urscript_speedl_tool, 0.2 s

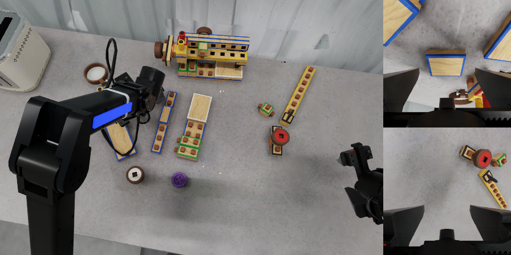R 361 574 110, 2 91 42, -29 -39 87, 70. L -172 713 359, -29 87 39, -80 0 -60, 85. Camera 757, 0 93 37, 100 0 0

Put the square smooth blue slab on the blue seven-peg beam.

speedl(in_tool([0.003, -0.001, 0.002, 0.00, 0.00, 0.00]), a=5) # right
rq_move(63) # right
speedl(in_tool([0.001, -0.001, 0.028, 0.00, 0.00, 0.00]), a=5) # left
rq_move(18) # left
